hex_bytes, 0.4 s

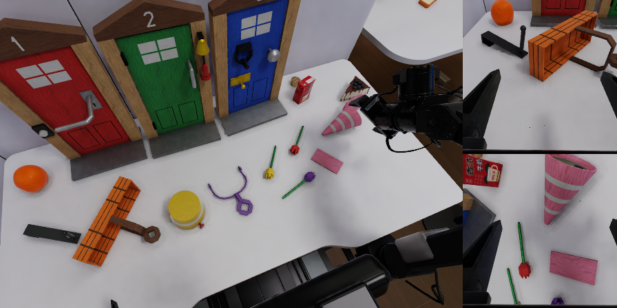R 352 546 417, -8 78 62, 74 46 -49, 94. L -271 571 -35, -38 7 92, 93 2 38, 94. Camera 677, 0 88 48, 100 0 0

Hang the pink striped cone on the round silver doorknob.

91E7EBA675D3535B25000800800800800800800000
